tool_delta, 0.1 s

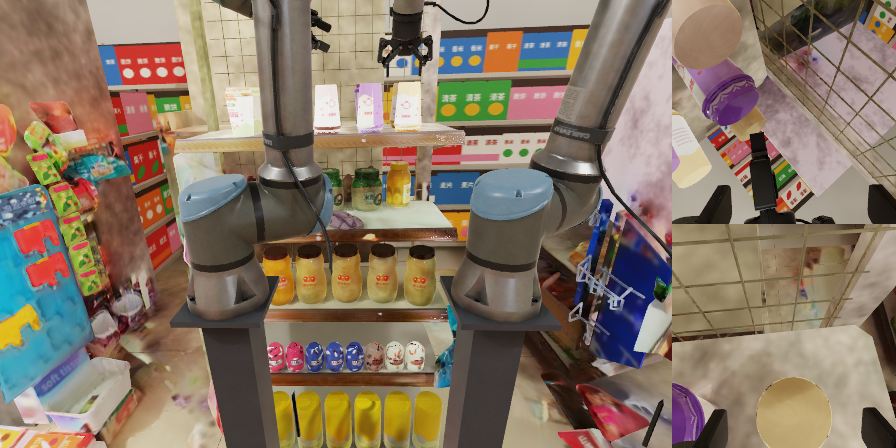R 198 -35 1099, 6 86 50, 99 0 -12, 87. L -13 -136 1098, 88 38 27, 5 -64 76, 88. Camera 112, -1 36 93, 100 3 0

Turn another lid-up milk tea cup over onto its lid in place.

R501495500500500500501 L500500499500500500500
